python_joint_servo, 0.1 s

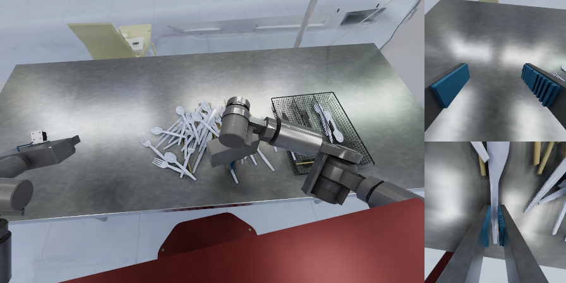R joints 143 -98 26 72 45 -103 -121, 321 -129 16, -3 0 -100, 13 -99 0, 9. L joints -89 -87 111 -131 14 84 -19, 460 375 126, 73 1 -68, 2 -100 1, 74. Torso joints 188. Base. Head -11 60. Camera 60 -17 657, 50 -10 -86, -21 -98 -1
right.servo_j([2.487, -1.710, 0.449, 1.262, 0.791, -1.804, -2.113])
right.gripper.move(0.009)
left.servo_j([-1.551, -1.516, 1.936, -2.278, 0.243, 1.469, -0.335])
left.gripper.move(0.074)
torso.move(0.188)
base.move(0.000, 0.000, 0.000)
head.move(-0.200, 1.048)

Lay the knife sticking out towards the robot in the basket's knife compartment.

right.servo_j([2.478, -1.703, 0.471, 1.358, 0.796, -1.883, -2.063])
right.gripper.move(0.000)
head.move(-0.198, 1.047)
